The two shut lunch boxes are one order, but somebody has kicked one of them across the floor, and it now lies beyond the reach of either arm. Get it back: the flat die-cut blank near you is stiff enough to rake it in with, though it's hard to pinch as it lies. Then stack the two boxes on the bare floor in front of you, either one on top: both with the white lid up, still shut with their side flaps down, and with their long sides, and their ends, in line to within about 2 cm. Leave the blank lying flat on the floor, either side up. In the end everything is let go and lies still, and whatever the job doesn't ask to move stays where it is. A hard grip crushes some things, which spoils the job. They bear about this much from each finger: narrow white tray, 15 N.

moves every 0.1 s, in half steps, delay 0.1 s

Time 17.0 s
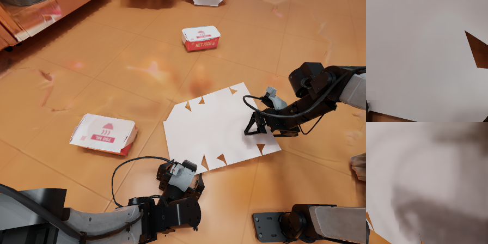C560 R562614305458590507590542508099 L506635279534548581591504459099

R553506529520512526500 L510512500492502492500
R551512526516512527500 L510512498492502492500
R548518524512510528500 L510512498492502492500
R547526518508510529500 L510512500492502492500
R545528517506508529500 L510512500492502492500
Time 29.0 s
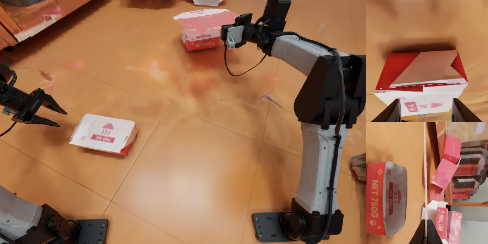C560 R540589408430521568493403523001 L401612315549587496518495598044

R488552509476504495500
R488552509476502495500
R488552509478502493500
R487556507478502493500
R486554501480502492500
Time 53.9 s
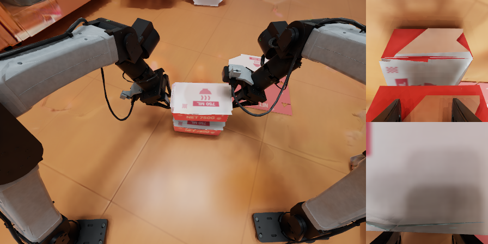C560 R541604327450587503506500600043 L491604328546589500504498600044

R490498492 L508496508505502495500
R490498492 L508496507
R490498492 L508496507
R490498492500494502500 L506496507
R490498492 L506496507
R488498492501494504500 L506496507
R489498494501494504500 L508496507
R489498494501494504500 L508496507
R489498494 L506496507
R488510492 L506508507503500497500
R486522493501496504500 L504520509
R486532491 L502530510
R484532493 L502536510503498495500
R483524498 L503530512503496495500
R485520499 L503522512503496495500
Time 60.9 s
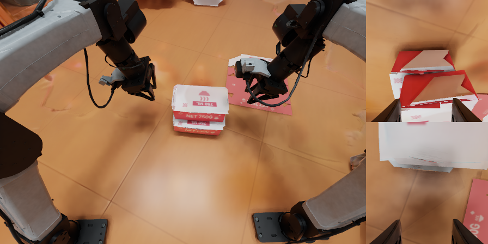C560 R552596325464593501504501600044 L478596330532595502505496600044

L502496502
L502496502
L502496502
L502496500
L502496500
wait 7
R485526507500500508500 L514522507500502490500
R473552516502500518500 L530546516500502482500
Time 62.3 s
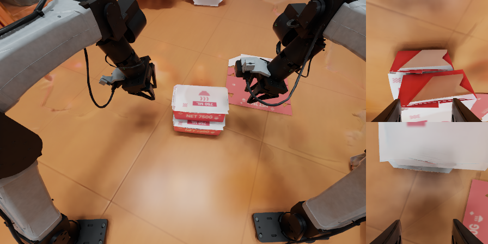C560 R551596325463593501504500600044 L479596331533594503505495600044

R473554516501500516500 L530546514498502482500
R470562521502502518500 L538548522502502479500
R468558530504502520500 L541548528501500477500
R467566526500502520500 L539556526499500478500
R468564521500502516500 L538554524498500482500
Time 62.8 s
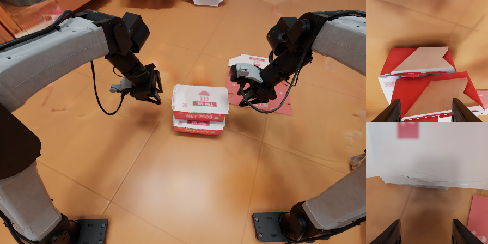C560 R547603327453588503504499600044 L484604332543590503506494600044

R469560519499502513500 L537552521497500486500
R472556514496502509500 L532552516496500491500
R478546511495502505500 L524548509494500493500
R477542505495502503500 L526540505495502495500
R473538500494500501500 L529534500493502497500
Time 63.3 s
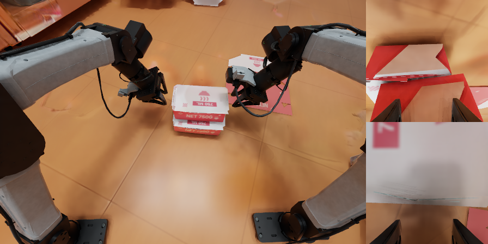C560 R544608331449586506506497600044 L487608335548588505504492600044

R472536496492500500500 L528532498493502497500
R473534498492500500500 L528532496491502498500
R475534497492500500500 L529530500494502499500
R477534499492500500500 L527530500492502500500
R481532498494500499500 L523528501494502499500
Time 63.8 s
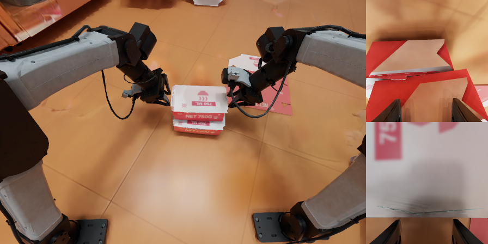C560 R541608330448586505506498600044 L490609334548588504504493600044

R484532500494500499500 L519522502
R484532500 L518520500
R484532500 L518520500
R484530500 L518520500
R485532499 L518518500
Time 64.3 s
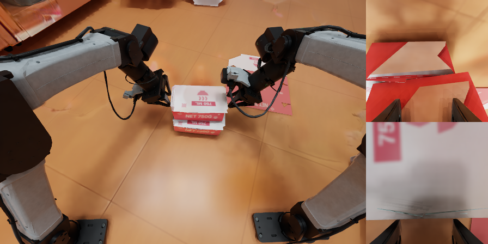C560 R541609330449586505507499600044 L490611335547588503503494600044

R485528497 L516512500
R487520497 L516502499
R489508494 L514496497
R489500496 L514494497
R489500496 L512494497
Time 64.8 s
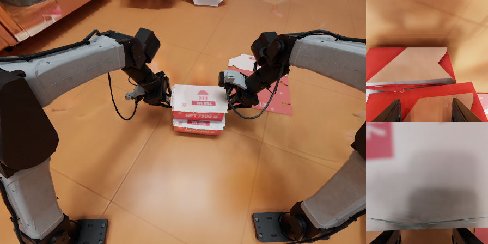C560 R540612331450587503508501600044 L490613335547588502503496600044

R489498496 L512496497
R489498496 L512496497
R491498496 L512496497
R491498496 L510496498
R491498496 L510496498
R491498496 L510496498
R491498496 L510496498
R491498496 L510496498
R491498496 L510496498
R491498496 L510496498
R491498496 L509496496
R491498496 L509498496
R489498496 L509498496
R491498496 L509498496
R491490496 L507492496
R491486496 L507486496
R492480492 L507480492
R491476488 L508478490
R491474479501500504500 L506480482499506496500
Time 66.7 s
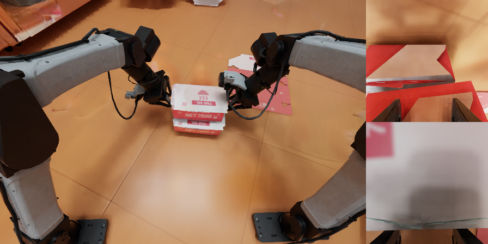C560 R541613330451587502508502600044 L490611335547588502503496600044

R490472473 L507480476499506496500
R491470475505502505500 L507478478501506496500
R489466478507502505500 L505480476502506498500
R488464482510502506500 L503480475503506497500
R486464485510500506500 L503480475503506495500
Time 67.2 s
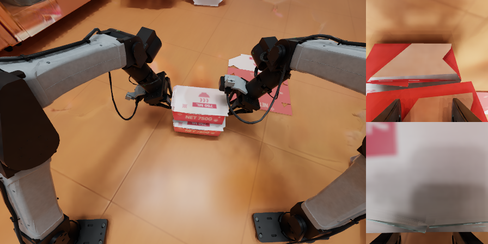C560 R541614325451587501510505599044 L491612333546589499505498600044

R487466487510500506500 L501478477503506495500
R487468488511500506500 L504476481505506495500
R489468488511500506500 L504476479505506495500
R488468492511498506500 L504476481505504495500
R489468498510498506500 L503476485505502495500
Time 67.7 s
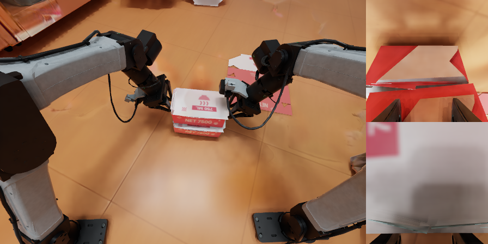C560 R540613322451587501512505599044 L491612330546589498507499600044

R489468505511498506500 L504474491507502494500
R489468505511498506500 L504474491507502494500
R489468506511498506500 L504474491507502494500
R491468504511496506500 L504474491505502495500
R491468506511496506500 L504474491505502495500
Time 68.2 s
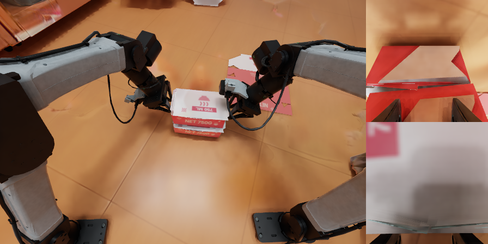C560 R540613321451587501512506599044 L491612330546589498507498600044

R491468506511496506500 L504474491505502495500
R489468506511496506500 L504474491505502495500
R489468505511496506500 L505476493505502495500
R489468506511496506500 L505480493503502495500
R491468506511496506500 L505484493
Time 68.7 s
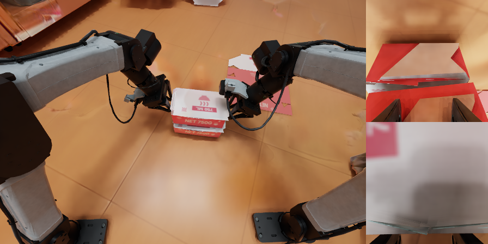C560 R540613321451587501512506599044 L491611330547588499508497600044

R491468506511496506500 L505484493
R491468506511496506500 L505482493
R491468506511496506500 L505484493
R489468506511496506500 L505484493
R491468506511496506500 L505484493
R491468506511498506500 L505484493
R489468506511496506500 L505484493
R489468506511496506500 L505484493
R491468506511496506500 L505484493
R491474506511496506500 L505490493
R491480504511496506500 L505496495
R491480504511496506500 L505494495
R489482506511496506500 L503498495
R489482506513496505500 L503502495
R489486506513498505500 L503506497
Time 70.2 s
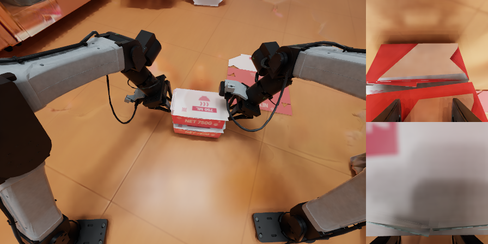C560 R540614321451587501512506599044 L491612330547588499508497600044

R489488506513498505500 L503508497
R490482508511496506500 L502506498
R490476510511496506500 L501506496
R488474511511496506500 L501504496
R490474510511496506500 L501504496
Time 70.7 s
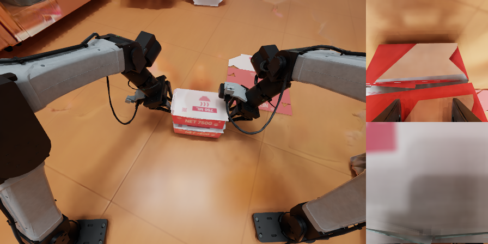C560 R540616320451587501513506599044 L491612330548588499508496600044

R488474511511496506500 L499504496
R490474510511496506500 L501504494
R490474510511496506500 L501504496
R488476511511496506500 L499504496
R488476511511496506500 L499502496
R490476510511496506500 L501502496
R490476510511496506500 L501504496
R490474510511496506500 L501502494
R490474510511496506500 L499502496
R494476510511496506500 L499502496
R498476511511496506500 L501502496
R500476510511496506500 L499502494
R504476509511496506500 L495502495
R508476508511496506500 L493502495
R512476508511496506500 L489502496
R516476509511496506500 L483502496
R520474508511498506500 L477502497
R526474507511500506500 L467502497
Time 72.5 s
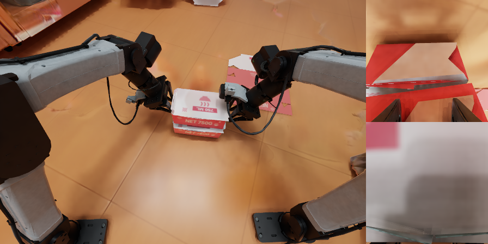C560 R541616320451587501510505599044 L492613330549587499509496599044

R532474505509500504500 L457500499
R540470506509500504500 L443496502
R548466506511502502500 L429492505501494506500
R553452507509504494500 L420478509503492512500
R556438504508504488500 L412468511502490518500
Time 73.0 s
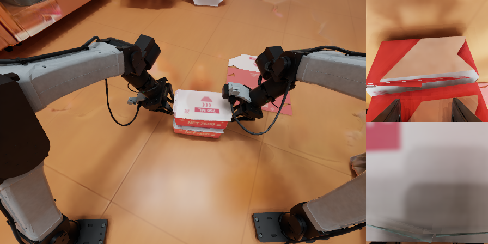C560 R542615320446584501507504600044 L493612328554584496515495599044

R561418505506506478500 L409448514502486528500
R563404507506508470500 L409430514502486536500
R568400502504508464500 L406420510504484544500
R570402493501508459500 L400424503500484549500
R568430485499510466500 L401464495494482546500
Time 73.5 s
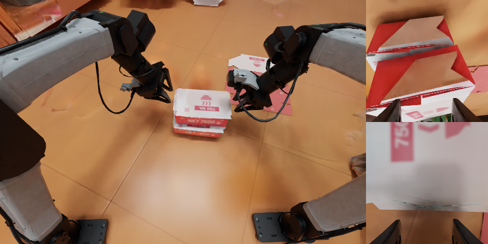C560 R545601324452588503506500600044 L490595332550587503515488598044

R561460480498510472500 L408502489489484541500
R557484479495510477500 L416534490486484538500
R554486486497510478500 L420538497487484534500
R551484491500510482500 L425534504490486531500
R548484496502508483500 L428532508492486528500
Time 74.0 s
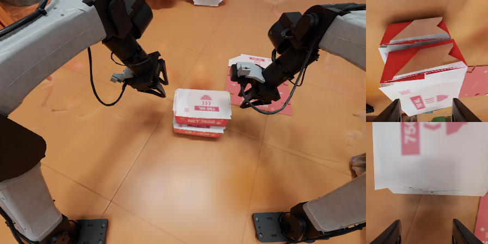C560 R547598321458591500506503600044 L487591329543590501515491598044

R541482499505508485500 L437528510495488526500
R533482503506506489500 L447520512498488519500
R523488503505506493500 L463512510501492514500
R513496503 L480508504500496510500
R504504501 L492506502
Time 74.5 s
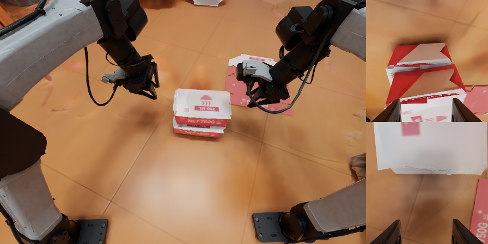C560 R552595321464593503509500600044 L480595330534594501511495599044

R500504502
R498504502
R498504502 L504498501
R498504500 L504496501
R498504500 L504496501
R498504500 L504496501
R498504500 L504496501
R498504500 L502496502
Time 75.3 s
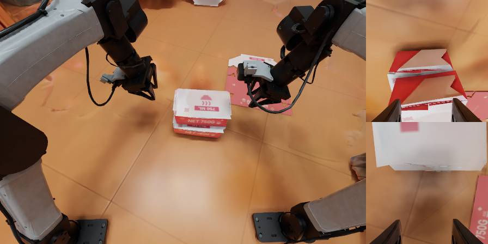C560 R552595321464593504510500600044 L479595330532595501511496599044

R498504500
R498504500
hold
hold
hold
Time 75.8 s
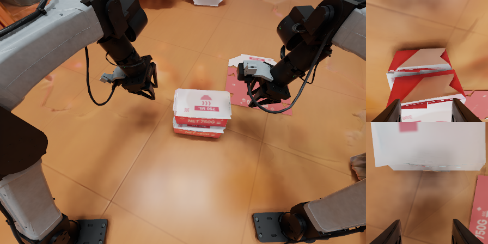C560 R552595321464593504510500600044 L479595330533595501511495599044

hold
hold
hold
hold
hold
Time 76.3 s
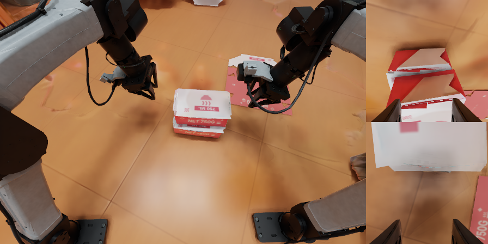C560 R552596321464593504510500600044 L479595330533595501511495599044

hold
hold
hold
hold
hold
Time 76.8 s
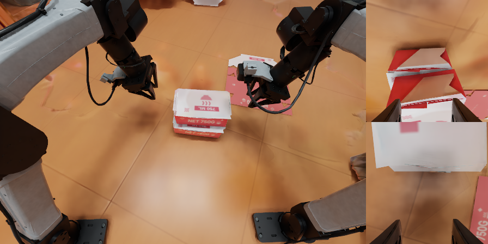C560 R552596321464593504510500600044 L479595330533594501511495599044

hold
hold
hold
hold
hold
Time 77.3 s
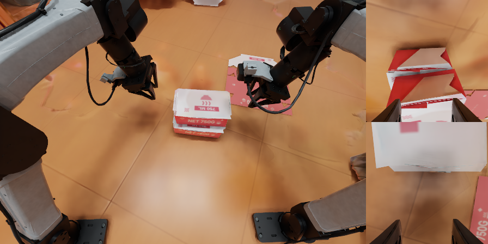C560 R552596321464593504510500600044 L479595330533594501511495599044

done
